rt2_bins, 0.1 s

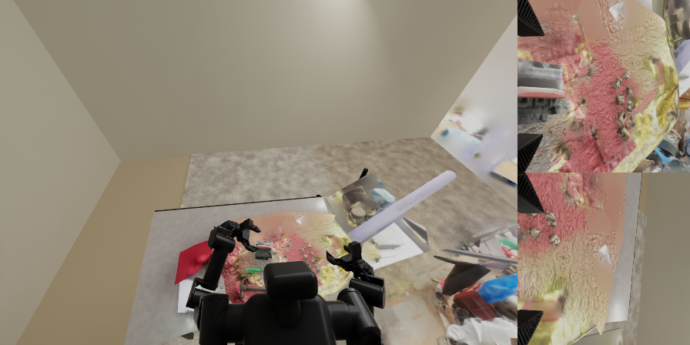R 369 -329 177, 77 24 -60, 28 -96 -2, 103. L 443 72 132, -2 -74 -67, -100 5 -3, 103. Camera -117 77 1276, 71 0 -71, -1 -100 -1

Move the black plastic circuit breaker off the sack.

0 128 128 128 128 128 128 0 125 126 123 132 130 123 0
